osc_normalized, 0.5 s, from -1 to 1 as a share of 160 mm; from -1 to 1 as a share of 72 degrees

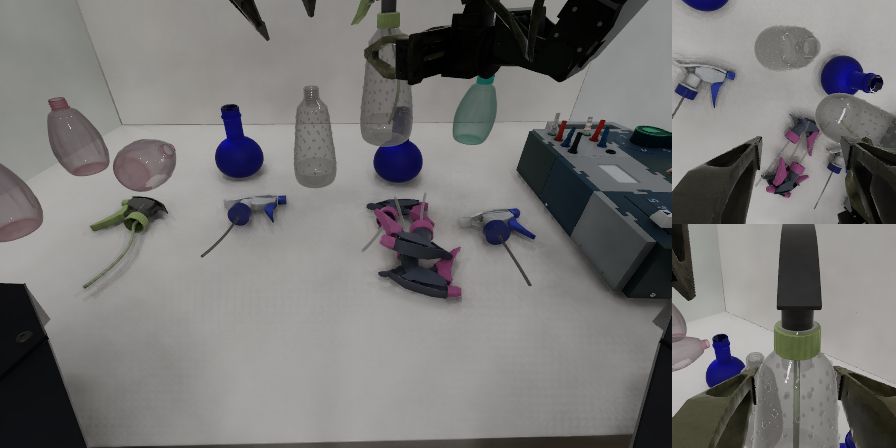R 374 -73 223, 78 62 -11, 63 -78 2, 52. L 340 50 262, 28 -24 -93, 44 -83 35, 55. Camera -116 -8 310, 80 1 -60, 1 -100 -1

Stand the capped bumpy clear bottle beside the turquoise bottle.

[0.123, -0.226, 0.265, 0.003, -0.002, -0.079, 0.65, 0.048, 0.102, -0.103, -0.049, -0.129, -0.023, -0.63]
